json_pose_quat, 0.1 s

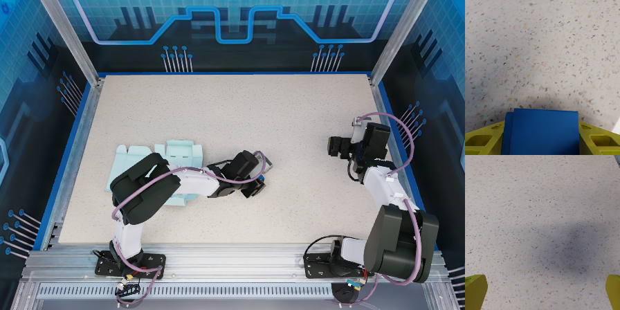R 354 -369 118, 76 -5 -65, -7 -100 0, 89. L 276 -74 13, 40 -53 -75, -80 -60 0, 41. Camera -164 1 940, 50 0 -87, 0 -100 0
{"right": {"position": [0.354, -0.369, 0.118], "rotation": [0.016, 0.908, -0.031, 0.417], "gripper": 0.089}, "left": {"position": [0.276, -0.074, 0.013], "rotation": [0.157, 0.835, -0.420, 0.318], "gripper": 0.041}}

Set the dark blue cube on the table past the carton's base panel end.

{"right": {"rotation": [0.016, 0.908, -0.030, 0.417]}, "left": {"position": [0.281, -0.087, 0.019], "rotation": [0.167, 0.830, -0.422, 0.324], "gripper": 0.000}}
